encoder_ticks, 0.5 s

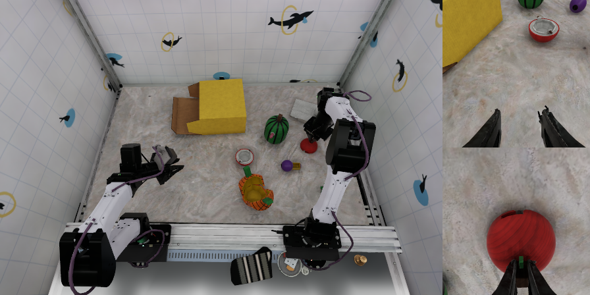R joints -7 120 93 -64 0 36, 390 -363 54, -1 0 -100, -70 -72 1, 9. L joints -1 54 23 -17 48 37, 233 181 131, 46 -73 -50, -84 -54 1, 32. Camera -165 -14 946, 50 4 -87, 2 -100 -3
1971,3414,3103,1325,2047,2454,9,2039,2664,2313,1859,2590,2474,32

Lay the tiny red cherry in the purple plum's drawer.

1972,3414,3103,1325,2047,2454,24,2039,2664,2313,1859,2590,2474,32
